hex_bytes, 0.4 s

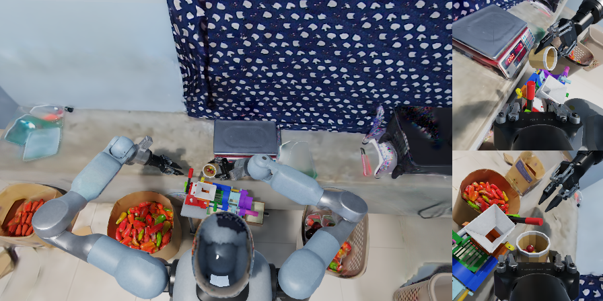R -71 1129 588, -69 66 31, -30 -65 70, 62. L -210 1121 574, 69 72 3, 35 -30 -89, 40. Camera 1334, 0 85 52, 100 0 0

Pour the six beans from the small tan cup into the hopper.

8277E77FB78179976DC948008008008008008009D2
